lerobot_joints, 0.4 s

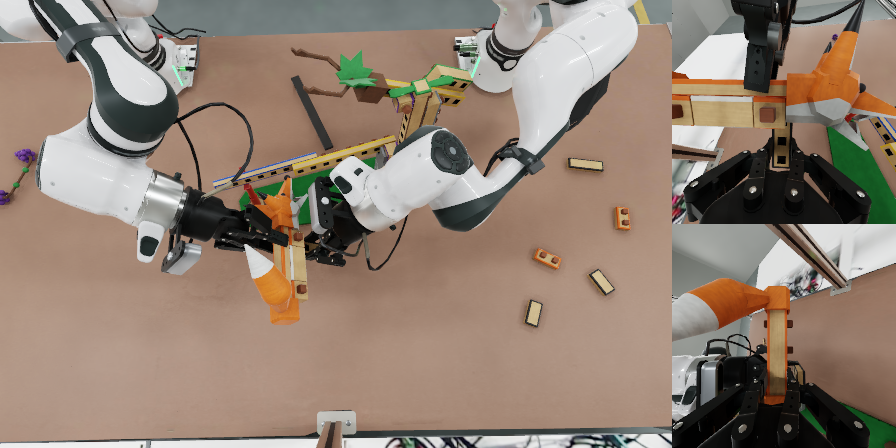R joints -7 25 39 -92 43 140 -5, 655 -83 377, 16 78 -60, 13 -62 -78, 31. L joints 4 54 -62 -77 29 140 39, 639 -31 290, 14 -61 -78, -99 -9 -11, 31. Camera 867 30 1046, -34 -1 -94, 2 100 -2
{"right_j1.pos": -7.3, "right_j2.pos": 24.9, "right_j3.pos": 38.9, "right_j4.pos": -92.4, "right_j5.pos": 42.6, "right_j6.pos": 139.5, "right_j7.pos": -5.1, "right_grip.pos": 35, "left_j1.pos": 3.9, "left_j2.pos": 54.1, "left_j3.pos": -61.7, "left_j4.pos": -77.4, "left_j5.pos": 29.5, "left_j6.pos": 140.1, "left_j7.pos": 39.2, "left_grip.pos": 35}

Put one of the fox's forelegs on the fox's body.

{"right_j1.pos": -7.3, "right_j2.pos": 24.9, "right_j3.pos": 38.9, "right_j4.pos": -92.4, "right_j5.pos": 42.6, "right_j6.pos": 139.5, "right_j7.pos": -5.1, "right_grip.pos": 0, "left_j1.pos": 2.9, "left_j2.pos": 54.9, "left_j3.pos": -61.6, "left_j4.pos": -75.9, "left_j5.pos": 29.0, "left_j6.pos": 139.3, "left_j7.pos": 39.3, "left_grip.pos": 0}
